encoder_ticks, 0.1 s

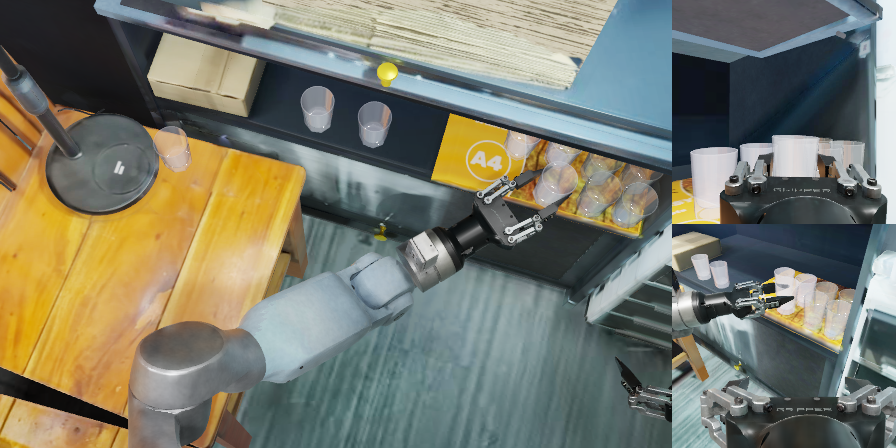R joints -112 77 73 136 17 -32 -38, 295 -339 128, 78 19 -60, 26 -97 2, 104. L joints 7 -83 71 -55 -63 -40 5, 540 -266 88, 43 -90 10, -90 -43 -1, 47. Camera 124 84 1196, 33 -3 -95, -9 -100 0
776,2926,2877,3595,2241,1681,1611,104,2123,1108,2857,1426,1335,1596,2102,47

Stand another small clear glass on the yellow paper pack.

776,2926,2877,3595,2241,1681,1611,104,2153,1089,2810,1464,1354,1605,2127,30
